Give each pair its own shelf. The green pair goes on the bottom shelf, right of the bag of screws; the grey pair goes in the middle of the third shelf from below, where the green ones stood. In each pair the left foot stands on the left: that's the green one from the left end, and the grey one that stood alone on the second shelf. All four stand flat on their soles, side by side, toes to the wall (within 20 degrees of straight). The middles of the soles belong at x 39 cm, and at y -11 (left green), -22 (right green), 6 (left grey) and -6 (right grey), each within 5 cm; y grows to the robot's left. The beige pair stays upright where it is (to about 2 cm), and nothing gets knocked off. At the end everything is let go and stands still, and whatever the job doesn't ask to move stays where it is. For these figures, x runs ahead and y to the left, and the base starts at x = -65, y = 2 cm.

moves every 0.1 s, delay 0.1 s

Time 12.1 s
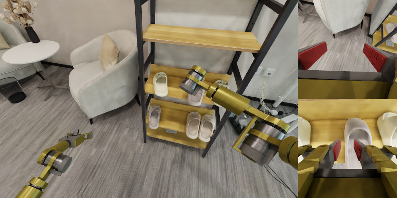C544 R571646427522574563595499468033e599596314 L398704378500567574600499500083e392646236 E500545

R495481489
R499495498
hold
hold
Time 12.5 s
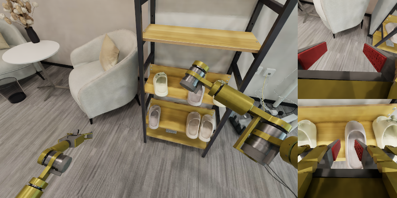C544 R570639423522574564595500468036e600597313 L398704378500567574600499500083e392646236 E500545

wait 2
R509502498e505505497
R532504494499501501500e517517491
R562505489498503502500e529528483
R583503484499504501500e535533477
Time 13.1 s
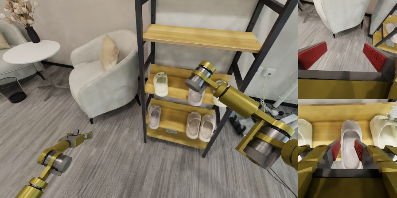C544 R579641421521575562595500468036e605601311 L398704378500567574600499500083e392646236 E500545

R584499481500505500500e533529476
R557499485500504499500e520517484
R524500494e508507493
R504500499
